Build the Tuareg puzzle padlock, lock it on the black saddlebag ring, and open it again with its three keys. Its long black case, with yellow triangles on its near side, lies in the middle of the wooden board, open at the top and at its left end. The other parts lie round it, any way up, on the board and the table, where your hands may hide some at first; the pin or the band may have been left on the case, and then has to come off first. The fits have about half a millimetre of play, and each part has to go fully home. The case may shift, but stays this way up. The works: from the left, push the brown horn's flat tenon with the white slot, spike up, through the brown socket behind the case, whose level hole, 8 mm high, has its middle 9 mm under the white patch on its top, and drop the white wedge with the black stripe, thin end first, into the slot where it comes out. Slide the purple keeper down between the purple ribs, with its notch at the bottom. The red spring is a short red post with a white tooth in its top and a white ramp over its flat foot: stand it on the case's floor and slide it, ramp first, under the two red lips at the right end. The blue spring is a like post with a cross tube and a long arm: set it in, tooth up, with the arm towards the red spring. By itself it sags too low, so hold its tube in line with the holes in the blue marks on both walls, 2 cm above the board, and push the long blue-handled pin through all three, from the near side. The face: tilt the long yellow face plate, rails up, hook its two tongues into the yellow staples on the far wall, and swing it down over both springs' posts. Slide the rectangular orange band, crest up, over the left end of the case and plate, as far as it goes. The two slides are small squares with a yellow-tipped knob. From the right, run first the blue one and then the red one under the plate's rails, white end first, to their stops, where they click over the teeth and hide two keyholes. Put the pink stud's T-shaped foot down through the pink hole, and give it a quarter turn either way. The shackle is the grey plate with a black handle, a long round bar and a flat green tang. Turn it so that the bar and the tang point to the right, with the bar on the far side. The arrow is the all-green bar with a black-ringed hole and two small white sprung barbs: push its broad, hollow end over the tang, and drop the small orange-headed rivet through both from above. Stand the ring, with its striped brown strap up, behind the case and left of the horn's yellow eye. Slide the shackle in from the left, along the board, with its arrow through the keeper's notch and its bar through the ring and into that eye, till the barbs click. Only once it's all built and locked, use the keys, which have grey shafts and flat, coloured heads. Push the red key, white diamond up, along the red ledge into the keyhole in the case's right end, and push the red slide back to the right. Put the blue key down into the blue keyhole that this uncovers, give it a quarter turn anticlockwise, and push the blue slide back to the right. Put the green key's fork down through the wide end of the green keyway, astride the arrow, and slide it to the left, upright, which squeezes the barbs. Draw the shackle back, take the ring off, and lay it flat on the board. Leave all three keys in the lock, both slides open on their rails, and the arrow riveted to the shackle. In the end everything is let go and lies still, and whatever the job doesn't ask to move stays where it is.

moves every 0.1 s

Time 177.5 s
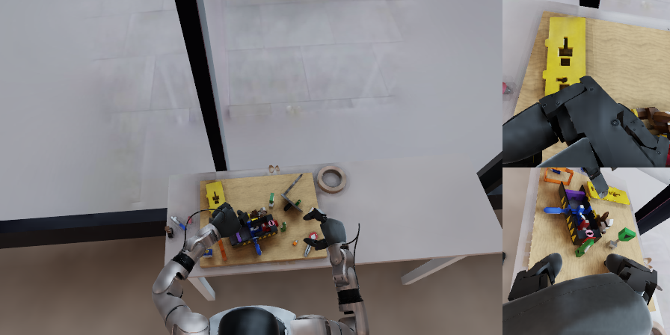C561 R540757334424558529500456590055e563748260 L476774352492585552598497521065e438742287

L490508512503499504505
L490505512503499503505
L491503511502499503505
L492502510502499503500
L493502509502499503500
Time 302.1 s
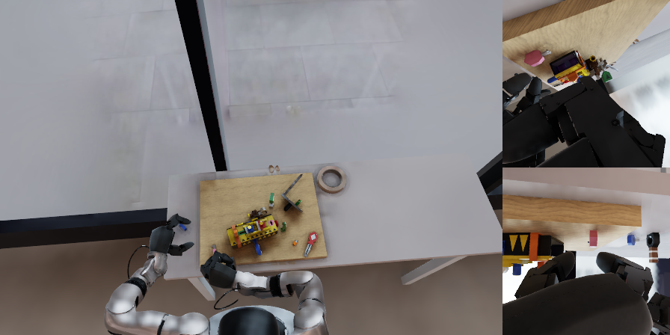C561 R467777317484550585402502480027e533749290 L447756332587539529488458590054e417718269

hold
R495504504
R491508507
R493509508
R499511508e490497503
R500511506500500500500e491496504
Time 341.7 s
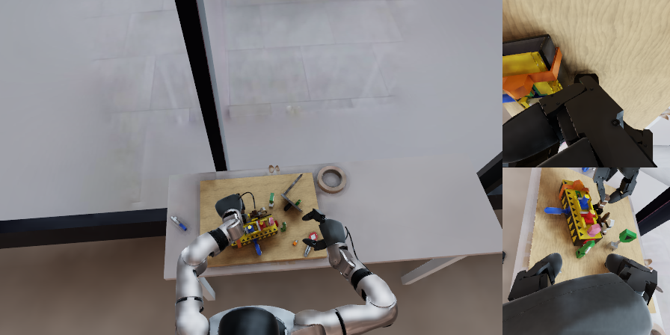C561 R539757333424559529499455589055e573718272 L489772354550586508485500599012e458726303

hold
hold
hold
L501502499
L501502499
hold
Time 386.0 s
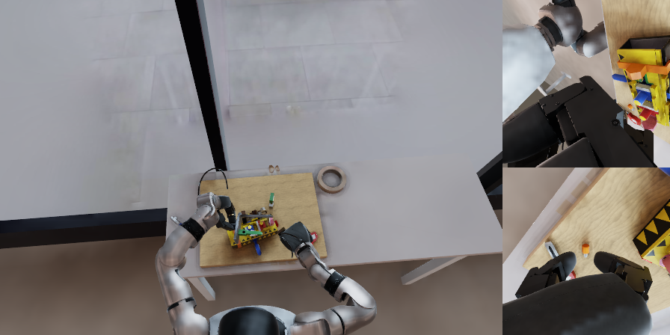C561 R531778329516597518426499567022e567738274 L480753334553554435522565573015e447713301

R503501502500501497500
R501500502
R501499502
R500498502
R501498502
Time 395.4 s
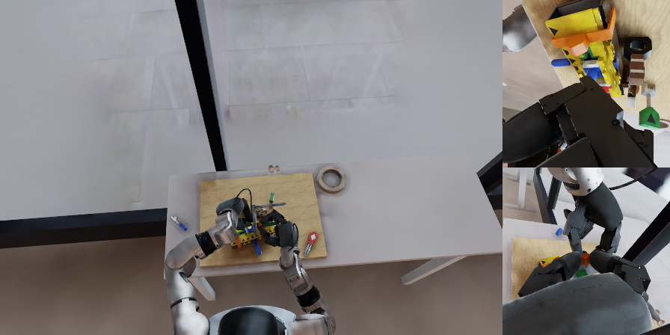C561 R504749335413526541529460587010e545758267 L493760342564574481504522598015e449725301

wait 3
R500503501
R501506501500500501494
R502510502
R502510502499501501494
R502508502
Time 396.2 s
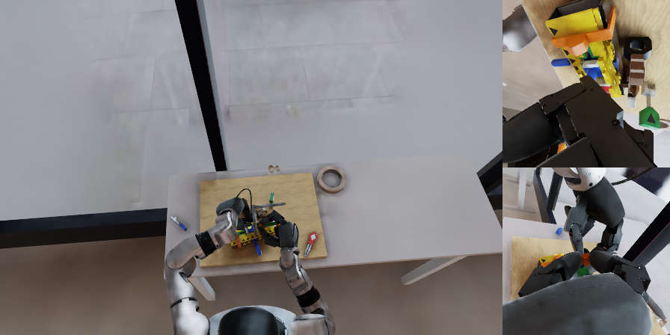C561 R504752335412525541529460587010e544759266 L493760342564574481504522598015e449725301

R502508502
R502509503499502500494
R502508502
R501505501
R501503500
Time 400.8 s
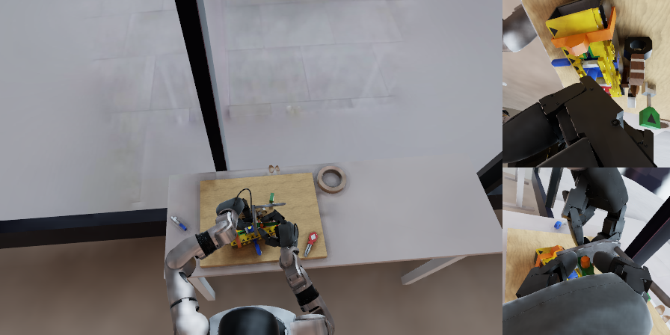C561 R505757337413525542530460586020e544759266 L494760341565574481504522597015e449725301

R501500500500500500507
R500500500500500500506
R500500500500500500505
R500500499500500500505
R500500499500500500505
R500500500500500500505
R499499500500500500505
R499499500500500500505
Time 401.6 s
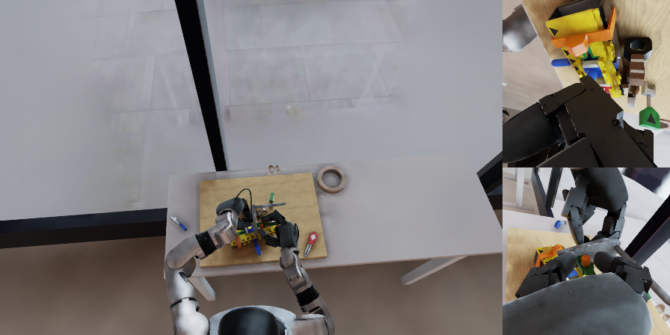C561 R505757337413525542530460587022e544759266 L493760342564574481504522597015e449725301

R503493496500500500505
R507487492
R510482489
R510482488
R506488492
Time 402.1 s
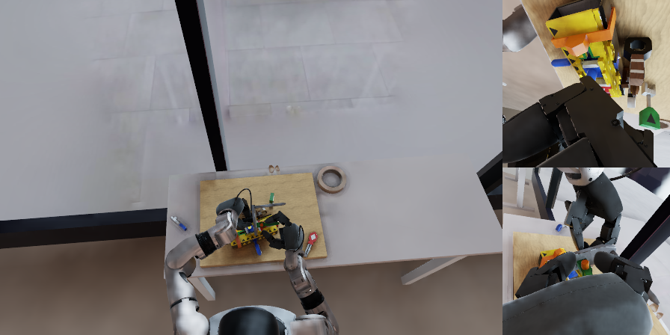C561 R508751334413525542530459586022e546758264 L493760342564574481504522597015e449725301

R503495496
hold
hold
hold
R515504500499498494536
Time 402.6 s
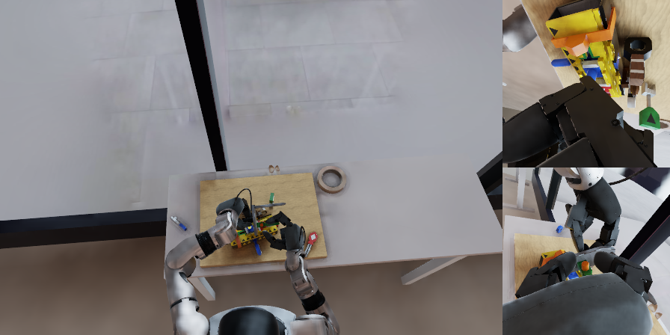C561 R509751333413526542529459587026e548758263 L493760342564574481504522597015e449725301

R530507500499496489536
R537507501499495487528
R538507501499495487518 L496487499
R539507502499495487512 L492473498498499501490
R538507502500495487509 L492467496497499501490
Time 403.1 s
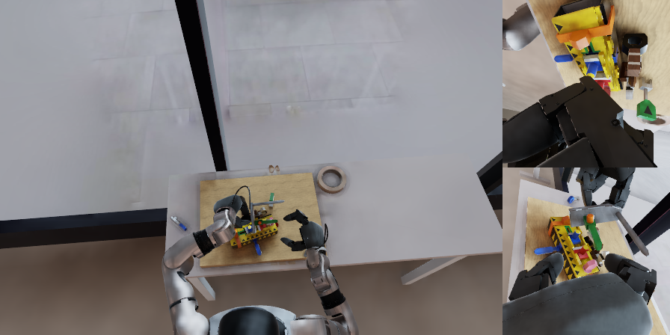C561 R525755333417545534513457589052e559752261 L492754342564575481503521598015e447722301

R539506502500495487507 L482483492493497501490
R541506501500495487506 L470501489490495501490
R541506502500495487506 L463508488489494502490
R527503502500498492505 L465514487489495502490
R514500502500500497505 L466517487489495502490
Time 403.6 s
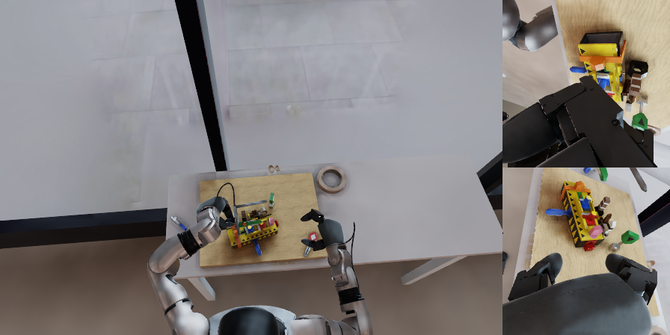C561 R538758333424559527498457590054e565746261 L478754338563574478494533594015e439717298

R506497502501501499505 L466518487489495501490
R505498502 L466517487489494501490
R505498502 L465518487489494501490
R505498502 L466518488489495501490
R504498502 L466520489489495501490
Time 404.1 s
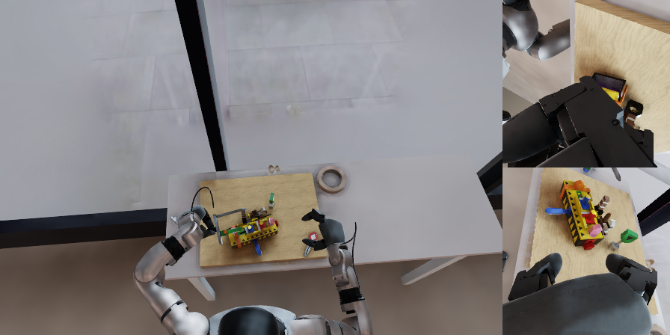C561 R539757333424559527499456590055e565746261 L462761333564572473486546587015e431718292

R503499501 L466522490490494502490
R502499501 L465523491491494502490
L474527493494496502490
L483529496496497501490
L489528498497498501490
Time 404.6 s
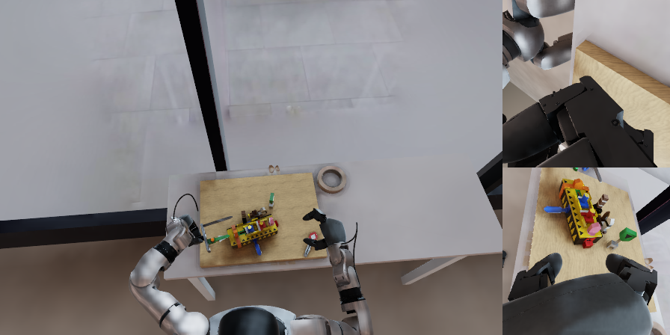C561 R540757334424559528499456590055e565746261 L452771330565570469480555581015e429721289

L490523499
L491518499
L494515499
L496513499
L496512499
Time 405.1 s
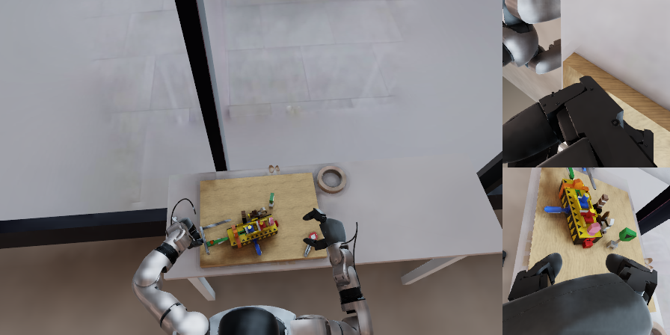C561 R540757334424559528499456590055e565746261 L451778330565570469479555581015e429725289

L496511499
L496511499
L496511498
L496510498
L496507498
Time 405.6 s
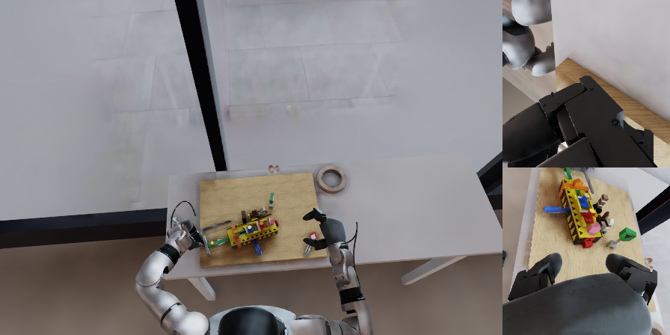C561 R540757334424559528499456590055e565746261 L451781330565570469479555581015e430727289

L496504498
L496503498
L496503497
L497503498
L498502499
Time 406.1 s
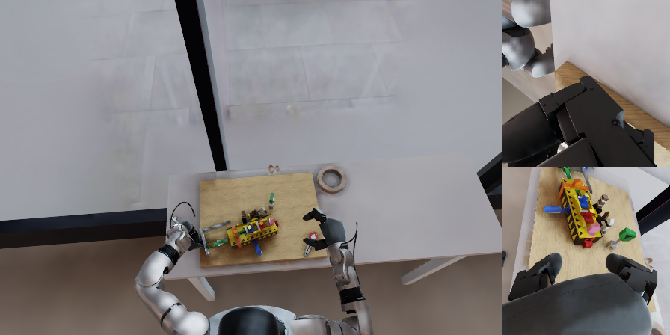C561 R540757334424559528499456590055e565746261 L450782330564570469479555581015e430727289

hold
hold
hold
hold
L505501501
L510501502
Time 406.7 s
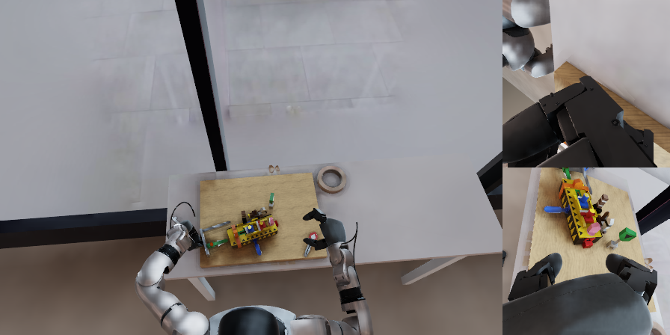C561 R540757334424559528499456590055e565746261 L451783330564570469479556580015e431727290

L507501502
L507500503
L508499504
L509499504
L509499504
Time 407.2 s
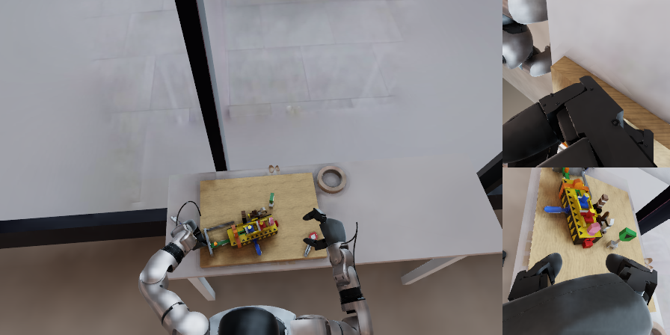C561 R540757334424559528499456590055e565746261 L454783330564570468478556580015e432728291

L510500504500499500490
L510500504
L508500502
L505500501
L504499501
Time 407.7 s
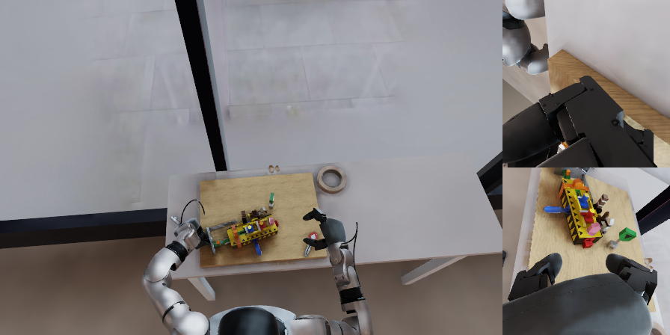C561 R540757334424559528499456590055e565746261 L456784331563571469477556580015e434729292

L503499501
L504499501
L504499501
L502500500
hold
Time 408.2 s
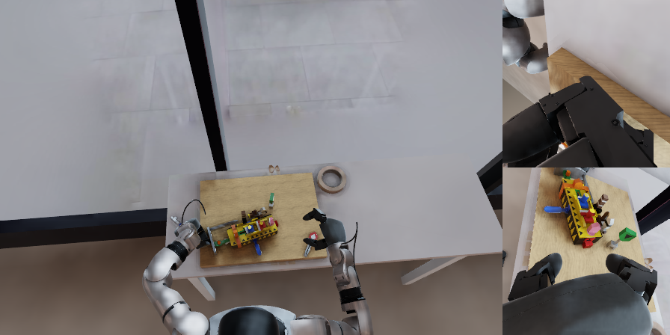C561 R540757334424559528499456590055e565746261 L456784331564571469477556580015e434729292

hold
hold
L501501500
hold
hold
hold
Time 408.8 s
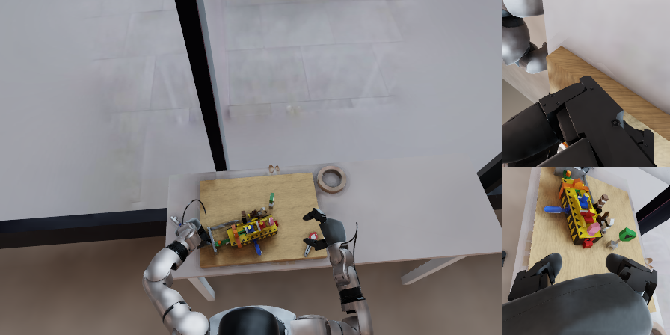C561 R540757334424559528499456590055e565746261 L457784331564570469478555580015e435729293

hold
hold
L500502499
L500501499
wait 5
L501501500
L503501501499500500490
L505501502
L506500502
L504500500
L503500499
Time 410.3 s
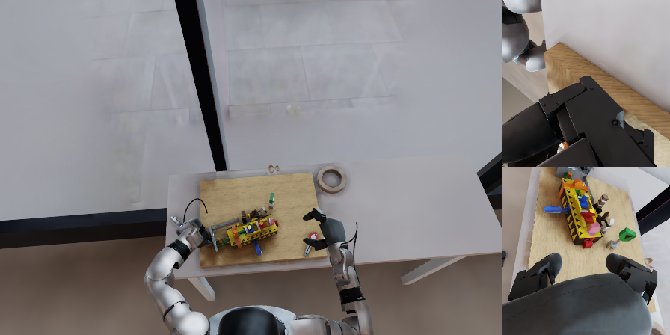C561 R540757334424559528499456590055e565746261 L458784332564570470477556580015e436729293

L503500500
L502500499
L502500499
L502500499
L502500499
hold
L503500500
L504500501
L504500501
L504500502
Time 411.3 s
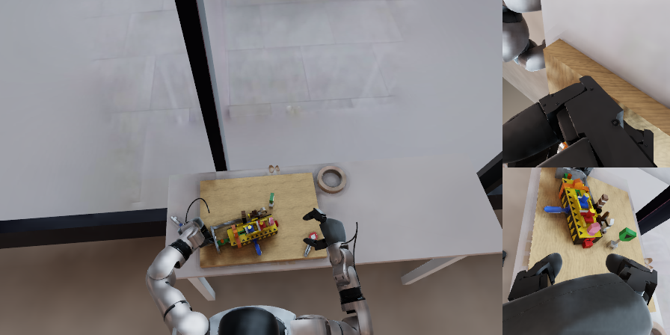C561 R540757334424559528499456590055e565746261 L459784332564570469477556580015e437729294

L503499501
hold
hold
hold
L503499501
L506499502
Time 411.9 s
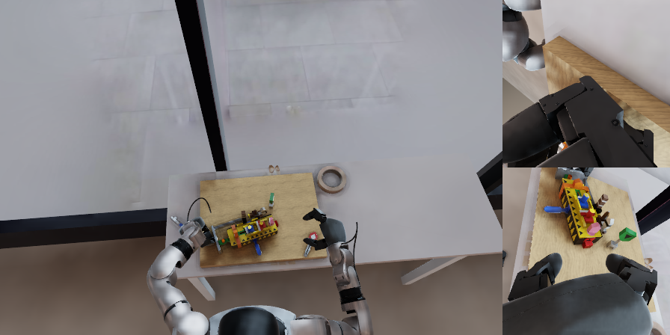C561 R540757334424559528499456590055e565746261 L460784333564570469477556580015e437729294

L505499503
L505499503
L506499504
L505498503
L502498502
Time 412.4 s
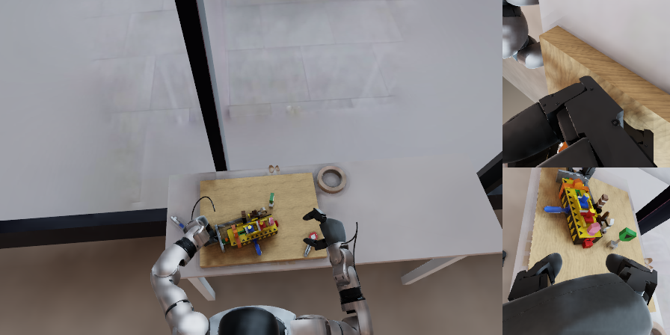C561 R540757334424559528499456590055e565746261 L463784333564570468478556580015e439730295

L500498502
L500498502
L500498502
L499498502
L500499502
L500499501
L499499501
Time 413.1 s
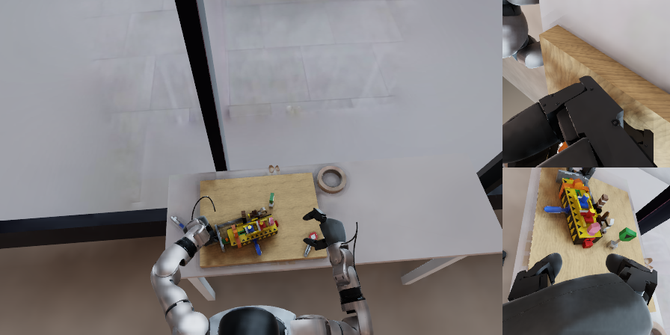C561 R540757334424559528499456590055e565746261 L463784333564570468478556579015e440730296

L499499501
hold
L502499502
L505500502
L505500502
L505500502
L507500502
L506500502
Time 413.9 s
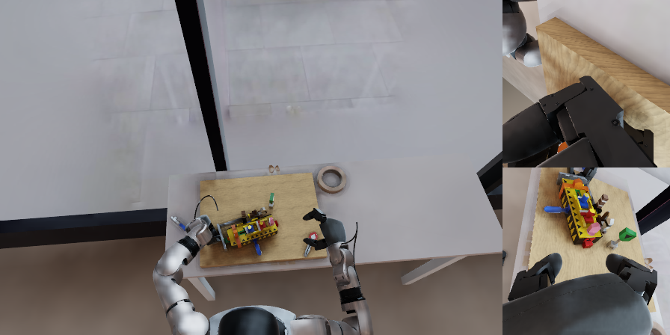C561 R540757334424559528499456590055e565746261 L465784334564570469478556580015e441730296

L504500501
L502500501
hold
hold
hold
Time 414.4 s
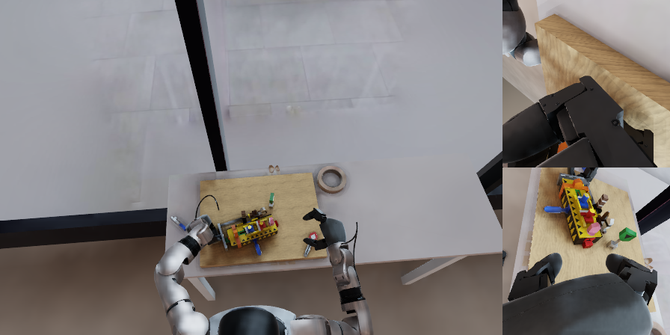C561 R540757334424559528499456590055e565746261 L465784334564570469477556580015e442730297

L504500501
L507501501
L506501501
L503501501
hold
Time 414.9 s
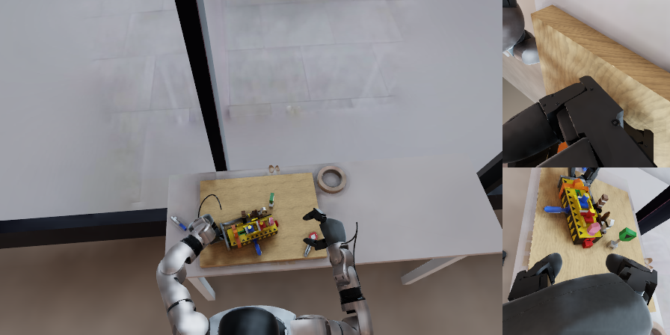C561 R540757334424559528499456590055e565746261 L467784335564570469477556580015e443730297

hold
hold
hold
L503501500
L506501501
L505500500
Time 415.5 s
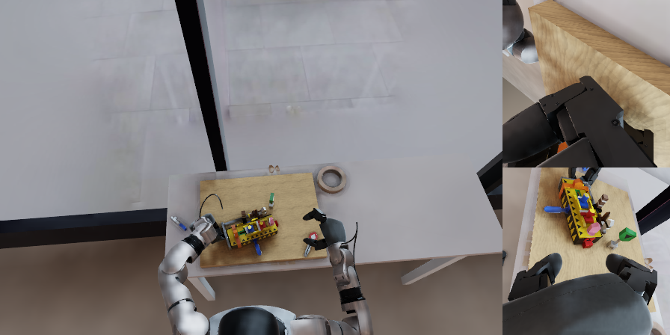C561 R540757334424559528499456590055e565746261 L469784336564570469478556580015e444730298

L502500499
L500500499
hold
hold
L501501500
hold
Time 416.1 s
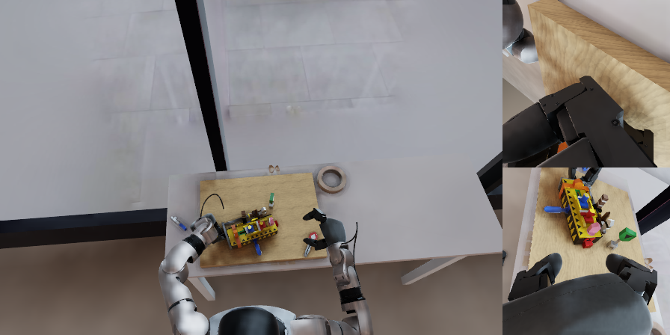C561 R540757334424559528499456590055e565746261 L469784336564570469477556580015e444731298

hold
hold
hold
hold
L502501500
L503500500
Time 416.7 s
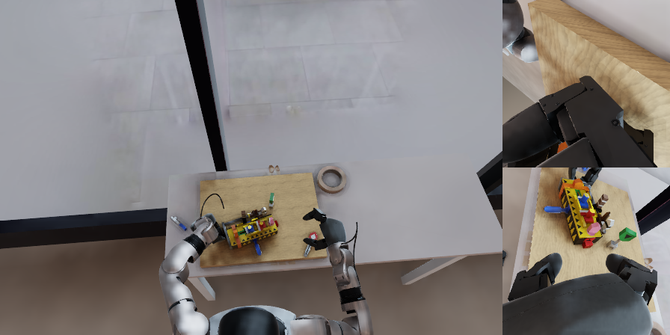C561 R540757334424559528499456590055e565746261 L469784336564570469477556579015e445731298

L502500500
L502500500
L502500500
L502500500
L502500500
L502500500
L502500500
L502500500
L503500500
L503500500
L503500500
L503500500
L503500500
L503500500
L503500500
L503500500
L503500500
L503500500
L502500500
L500500500
L499499499
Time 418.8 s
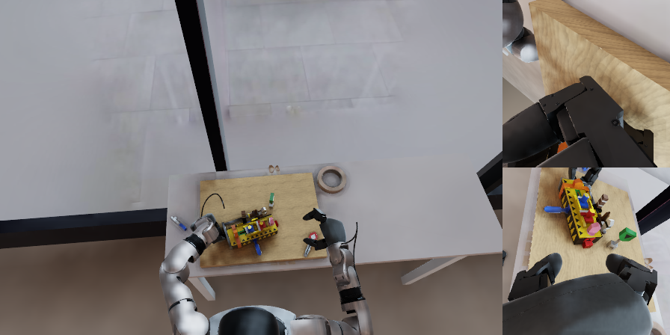C561 R540757334424559528499456590055e565746261 L469784336564570469477556579015e445731298

L498499499
L498499499
hold
hold
hold
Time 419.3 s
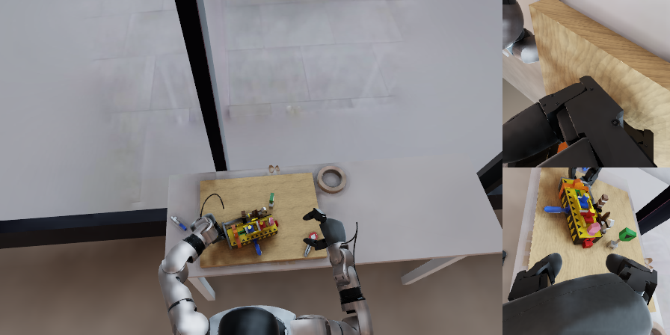C561 R540757334424559528499456590055e565746261 L469784335564570469477556580015e444730298

hold
L499501499
L498502498
L498502499
hold
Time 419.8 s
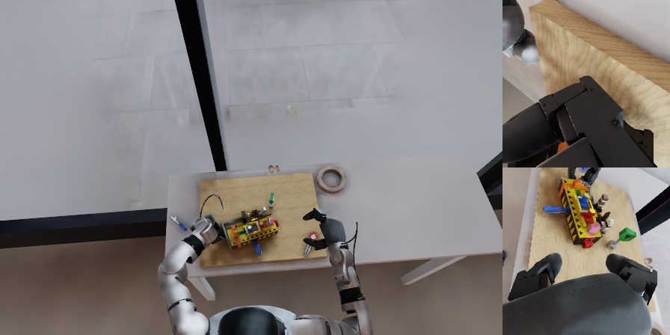C561 R540757334424559528499456590055e565746261 L469784335564570469478556580015e444730298

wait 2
L500501500
hold
L502501501
L503501501
L502501501
L502501500
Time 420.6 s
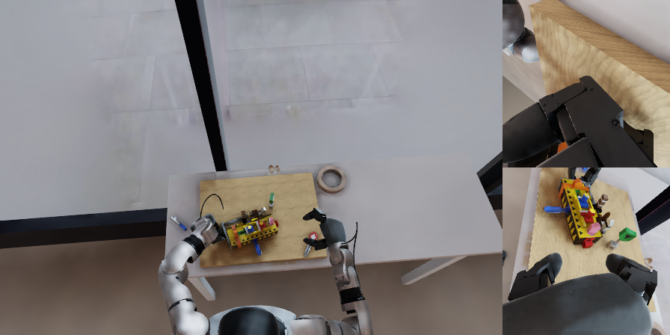C561 R540757334424559528499456590055e565746261 L469784335564570469477556579015e444731298

L503500500
L503500500
L502501501
L502501501
L502500501
L503500500
L503500500501501500517
L502500501501501500517
L502500501501501500514
L501500500500500500509
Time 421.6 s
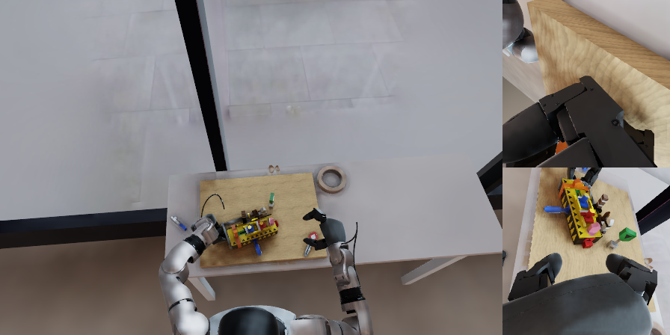C561 R540757334424559528499456590055e565746261 L470784335564570469478556580020e445731298

L500500500500500500507
L500500500500500500506
L500500500500500500505
L499500500500500500505
R502505501500495494486 L495490506500500500505
R504509501501489488486 L490481511
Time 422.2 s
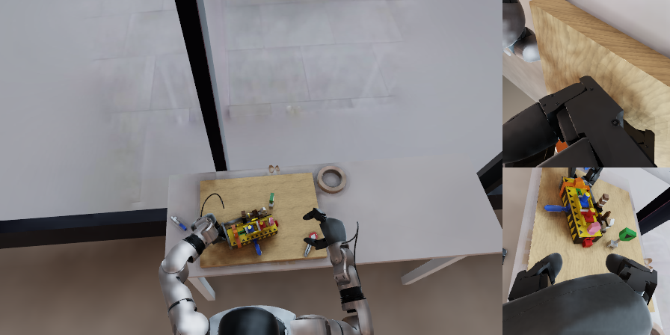C561 R540757334426562526495455589052e565745262 L469782336565569468478557580022e443730297

R505514501501486484491 L485476510506500498536
R505517500500485483495 L482477506512501497536
R505517500500485482500 L487479501518502494528
R506517499500485482500 L495482497519503492519
R506517499500485482500 L496482496521504491513
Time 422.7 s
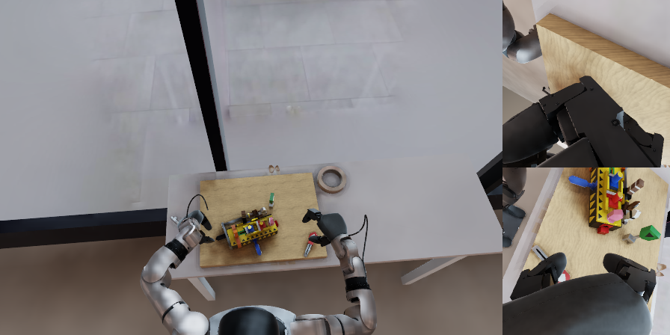C561 R542763335440579513464458583046e567741268 L460775337568571482480541589049e433727291

R506517499500485482500 L497480498522504491509
R506517499499485482500 L497480498523504491507
R507517499499485482500 L496480499523503491506
R507517499499485482500 L495479499523503491506
R507517498500486482500 L495478500523503491505
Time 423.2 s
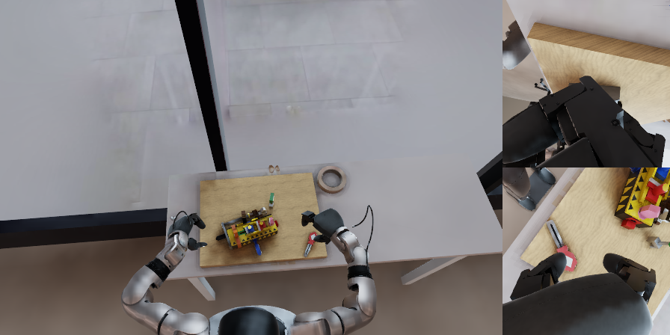C561 R544769336462592503436471571046e566738275 L455770334575566501485514598053e422727279

R507517499500486482500 L494478499523503491505
R507516499500486482500 L493478499523503491505
R508516500500486482500 L493478499524503491505
R508517499500485482500 L492478499524503491505
R507515499500487484500 L492479499523503493505
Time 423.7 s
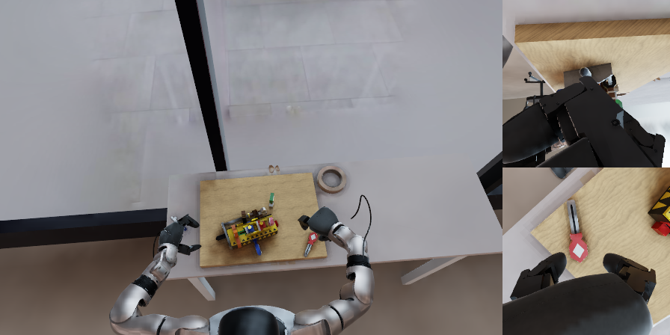C561 R547774336488599500416490554046e565734281 L451764332583553518488486598053e418726268

R505514498499488486500 L492480500520502494500
R504512499499491489500 L493483500517502496500
R503507500500494493500 L494488501511501498500
R502504499500498497500 L494490501509501499500
R500501500 L494491500509501498500
